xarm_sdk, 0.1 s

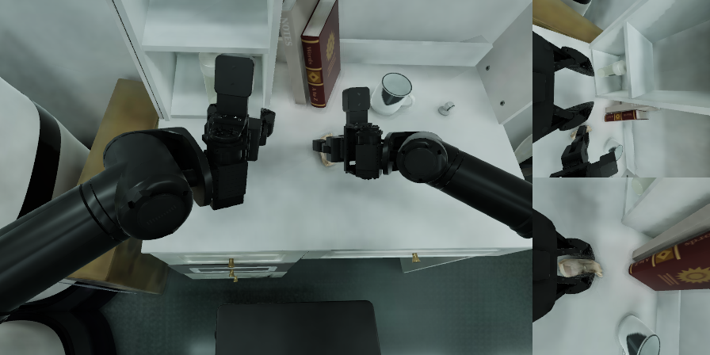R 560 -31 15, 58 7 -82, 10 -100 -1, 31. L 511 187 227, 81 -11 -58, -14 -99 -1, 62. Camera 151 186 719, 40 -7 -91, -3 -100 6
right.set_servo_cartesian([559.9, -30.7, 15.1, -179.1, -35.4, 5.1])
right.set_gripper_position(290)
left.set_servo_cartesian([510.7, 186.6, 227.5, -179.5, -54.7, -8.6])
left.set_gripper_position(567)

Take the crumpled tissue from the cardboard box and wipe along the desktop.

right.set_servo_cartesian([555.8, -64.5, 10.0, -180.3, -34.8, 4.6])
right.set_gripper_position(113)
left.set_servo_cartesian([510.6, 186.4, 227.4, -179.5, -54.8, -8.5])
left.set_gripper_position(574)
